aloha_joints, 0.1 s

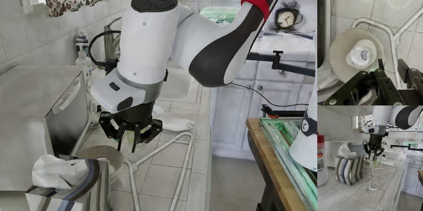R joints -2 10 21 -131 -33 143 -48, 539 135 306, 20 -24 -95, -98 -5 -20, 30. Camera 453 636 673, 2 -89 -46, -100 -2 0
[-0.035, 0.169, 0.362, -2.282, -0.577, 2.493, -0.832, 0.33]

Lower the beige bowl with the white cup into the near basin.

[-0.040, 0.144, 0.367, -2.321, -0.616, 2.554, -0.905, 0.34]
